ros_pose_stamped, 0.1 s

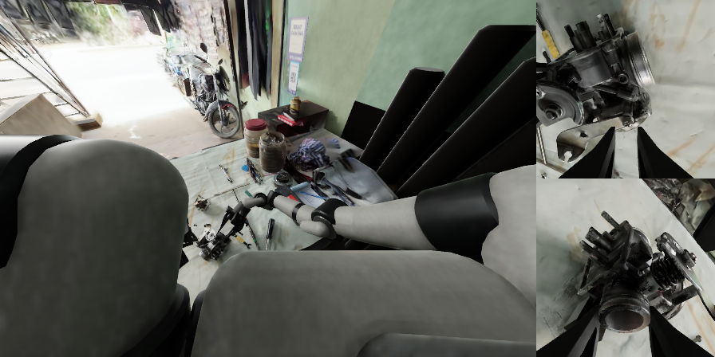R 314 226 56, -65 61 -45, 34 76 55, 35. L 269 312 102, 16 -29 -94, -51 79 -33, 16. Base. Camera 63 58 617, 70 -1 -72, 0 -100 1
right_pose: {position: {x: 0.3139, y: 0.2260, z: 0.0564}, orientation: {x: -0.039, y: -0.852, z: -0.343, w: 0.395}}
right_gripper: {position: 0.0355}
left_pose: {position: {x: 0.2695, y: 0.3117, z: 0.1020}, orientation: {x: -0.276, y: 0.946, z: -0.165, w: 0.034}}
left_gripper: {position: 0.0158}
base: {forward: 0.0000, left: 0.0000, turn_left: 0.000}

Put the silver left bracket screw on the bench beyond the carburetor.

right_pose: {position: {x: 0.3140, y: 0.2260, z: 0.0564}, orientation: {x: -0.040, y: -0.852, z: -0.343, w: 0.395}}
right_gripper: {position: 0.0266}
left_pose: {position: {x: 0.2709, y: 0.3106, z: 0.0970}, orientation: {x: -0.277, y: 0.946, z: -0.166, w: 0.034}}
left_gripper: {position: 0.0165}
